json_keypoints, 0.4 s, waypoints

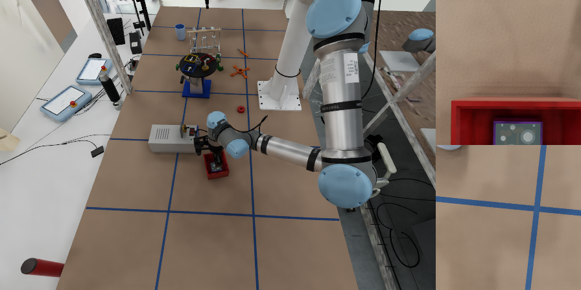R 506 -773 196, -4 2 -100, 10 -100 -3, 87. L 390 561 89, 0 0 -100, 23 -97 0, 66. Camera 377 1107 1048, 1 -55 -83, -100 -3 1
{"right": {"points": [511.1, -775.2, 316.2, 500.9, -719.2, 197.8, 511.1, -825.8, 194.9]}, "left": {"points": [389.6, 560.8, 209.3, 399.9, 519.2, 89.3, 380.0, 602.6, 89.3]}}

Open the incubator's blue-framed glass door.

{"right": {"points": [511.1, -775.2, 316.2, 500.9, -719.2, 197.8, 511.1, -825.7, 194.9]}, "left": {"points": [443.0, 446.2, 252.6, 443.8, 403.4, 132.5, 442.8, 489.3, 132.6]}}
